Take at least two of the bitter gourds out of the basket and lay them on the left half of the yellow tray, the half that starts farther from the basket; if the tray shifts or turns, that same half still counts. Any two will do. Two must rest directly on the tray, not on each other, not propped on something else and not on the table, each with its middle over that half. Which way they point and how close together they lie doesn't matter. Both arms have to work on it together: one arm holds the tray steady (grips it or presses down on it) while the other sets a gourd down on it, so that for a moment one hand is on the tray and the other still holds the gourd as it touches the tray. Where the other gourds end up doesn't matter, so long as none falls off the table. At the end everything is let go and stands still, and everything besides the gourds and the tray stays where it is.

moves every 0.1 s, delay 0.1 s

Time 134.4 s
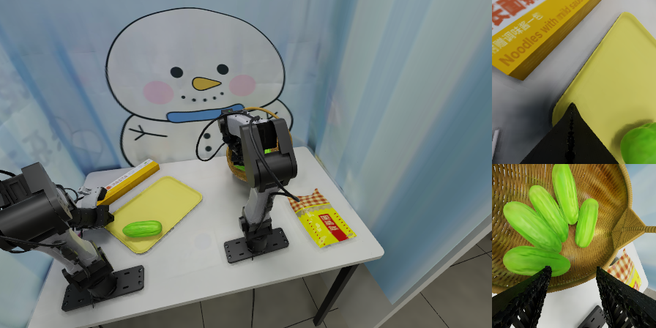C541 R507648420544583533589465470066 L382674378523579557596472500000

R524489511509509491500 L504505494497500498500
R524489510508509491500 L504505494497500498500
R523489509508508491500 L504505494497500498500
R523488509508508491500 L504505494497500498500
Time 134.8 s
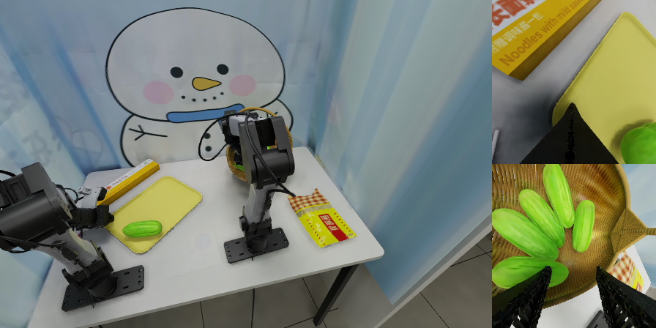C541 R509650422546582533587465465066 L382674378523579557596472500000

R523488508507508491500 L504505494497500498500
R521486507507507492500 L504505494497500498500
R519485506507506492500 L504505494497500498500
R517484505507505492500 L504505494497500499500
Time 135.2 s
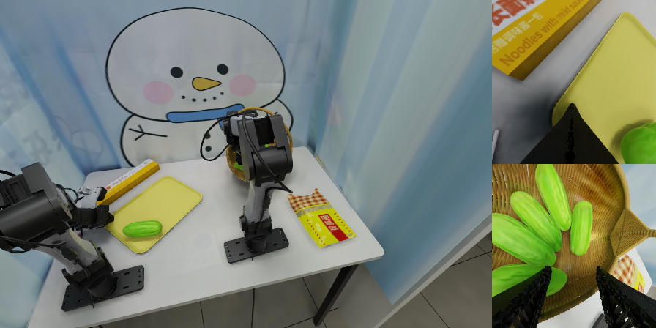C541 R511652424548582532586465463066 L382674378523579557596472500000

R517484503506505492500 L504505494497500499500
R517483503506505492500 L504505494497500498500
R517483503506505492500 L504505494497500498500
R515484503505504492500 L504505494497500498500
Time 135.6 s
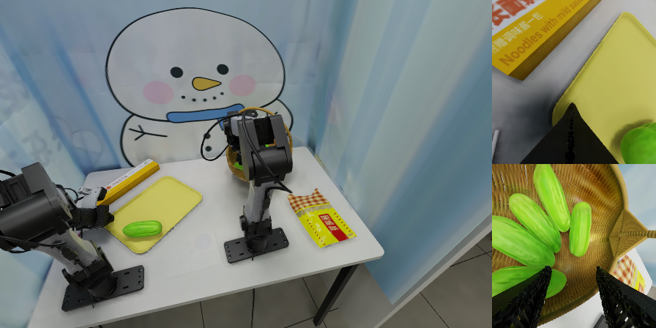C541 R513651424550581532585464461066 L382674378523579557596472500000

R511485503505503494500 L504505494497500498500
R507487503504502496500 L504505494497500498500
R504489503504502498500 L504505494497500498500
R502491502503501499500 L504505494497500498500
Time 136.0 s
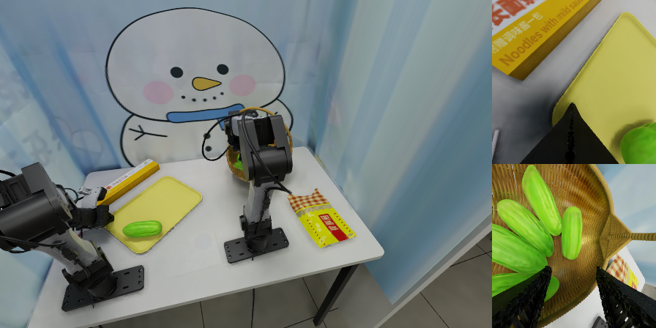C541 R515649424555577533582460458066 L382674378523579557596472500000

R500494502 L504505494497500499500
R499496502 L504505494497500499500
R499498501 L504505494497500498500
L504505494497500498500
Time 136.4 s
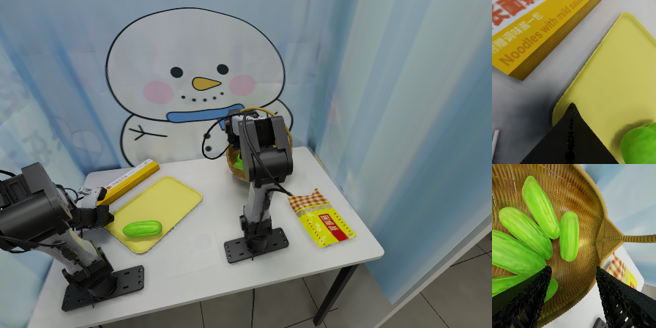C541 R516648425555576535581461457066 L382674378523579557596472500000

L504505494497500498500
R499502498 L504505494497500498500
R499502498 L504505494497500498500
R499502498 L504505494497500498500
R499502499 L504505494497500498500
R499502499 L504505494497500498500
R499502499 L504505494497500499500
R499502499 L504505494497500498500
R504508507498501501500 L504505494497500498500
R508514514497501501500 L504505494497500498500
R513522521496502502500 L504505494497500498500
R512528528496501503500 L504505494497500498500
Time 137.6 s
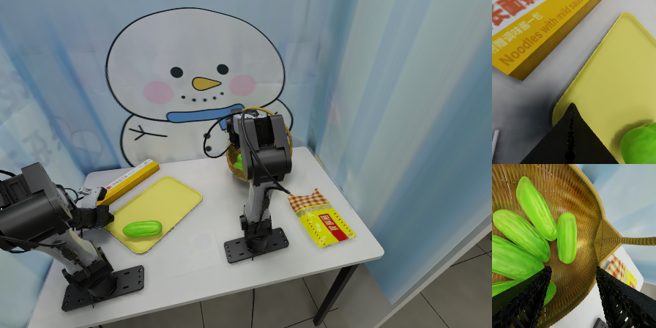C541 R519650426557576530579459454066 L382674378523579557596472500000

R511531529498500503500 L504505494497500499500
R510532529500498503500 L504505494497500499500
R510532524501497503500 L504505494497500498500
R509532519502496503500 L504505494497500498500
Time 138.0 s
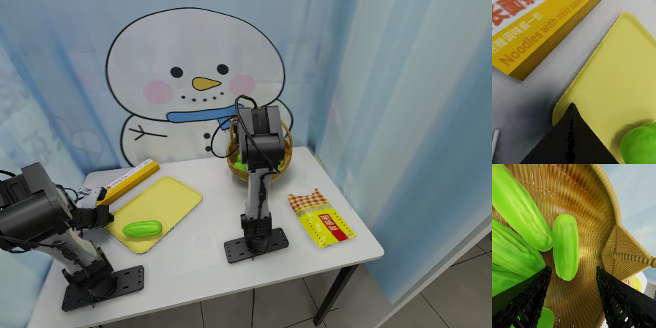C541 R524658433557578526578459452066 L382674378523579557596472500000

R506531512501496502500 L504505494497500498500
R504530506499495502500 L504505494497500498500
R501523505499496502500 L504505494497500498500
R499518504499496502500 L504505494497500498500
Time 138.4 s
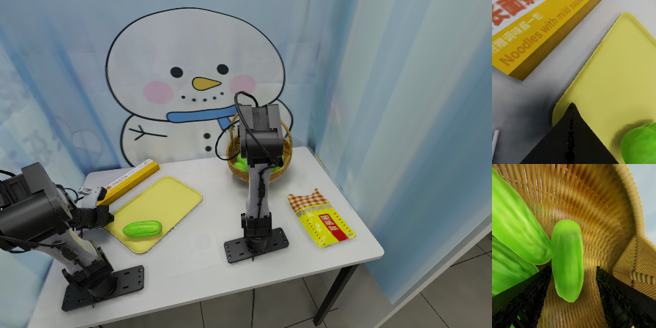C541 R527663435557577528578460452066 L382674378523579557596472500000

R498515503499496502495 L504505494497500498500
R497516501498496502495 L504505494497500498500
R498516499497497502492 L504505494497500498500
R498516498497497502492 L504505494497500499500
